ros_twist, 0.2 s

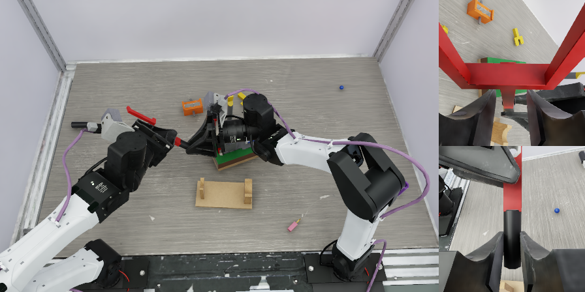R 276 85 189, -4 100 -9, 98 2 -21, 18. L 280 142 231, 92 -18 -36, 17 -63 76, 34. Camera -182 16 959, 51 -1 -86, -3 -100 -1

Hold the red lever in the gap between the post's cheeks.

right_twist: {linear: {x: 0.000, y: 0.000, z: 0.000}, angular: {x: 0.00, y: 0.00, z: 0.00}}
right_gripper: {position: 0.006}
left_twist: {linear: {x: -0.048, y: 0.031, z: 0.049}, angular: {x: -0.01, y: -0.03, z: 0.05}}
left_gripper: {position: 0.034}
